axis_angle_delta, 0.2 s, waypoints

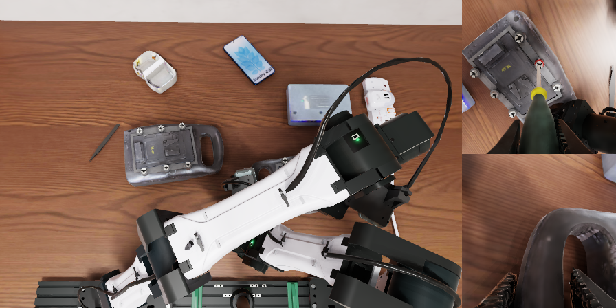R 244 -35 38, 79 -12 -61, 14 -92 36, 34. L 192 -147 236, 6 -17 -98, -87 48 -14, 20. Camera 64 34 792, 33 -1 -94, 0 -100 1

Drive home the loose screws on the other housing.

right position: 0.0 0.0 0.0; rotation: -0.28 0.87 0.41 0.9; gripper: 0.0
left position: 0.2 -0.3 -0.5; rotation: -0.05 0.18 0.98 58.9; gripper: 0.0
